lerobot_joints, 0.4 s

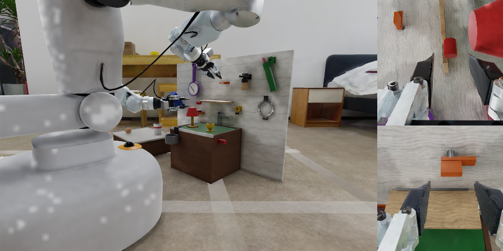R joints 21 57 -62 115 107 -3 76, 588 -20 496, 86 8 -50, 9 -100 -1, 43. L joints 40 -30 35 -99 44 7 -32, 510 117 361, 79 -61 1, 6 6 -100, 35. Camera -212 -768 448, 62 76 -18, 77 -63 0
{"right_j1.pos": 21.3, "right_j2.pos": 56.5, "right_j3.pos": -62.1, "right_j4.pos": 114.6, "right_j5.pos": 107.4, "right_j6.pos": -3.3, "right_j7.pos": 76.1, "right_grip.pos": 45, "left_j1.pos": 39.5, "left_j2.pos": -30.4, "left_j3.pos": 34.6, "left_j4.pos": -98.7, "left_j5.pos": 43.9, "left_j6.pos": 7.0, "left_j7.pos": -32.1, "left_grip.pos": 36}

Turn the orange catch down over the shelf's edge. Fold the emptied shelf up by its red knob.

{"right_j1.pos": 22.3, "right_j2.pos": 56.5, "right_j3.pos": -63.2, "right_j4.pos": 114.6, "right_j5.pos": 107.7, "right_j6.pos": -2.8, "right_j7.pos": 76.0, "right_grip.pos": 47, "left_j1.pos": 40.7, "left_j2.pos": -31.5, "left_j3.pos": 34.0, "left_j4.pos": -96.2, "left_j5.pos": 41.6, "left_j6.pos": 5.6, "left_j7.pos": -35.7, "left_grip.pos": 36}
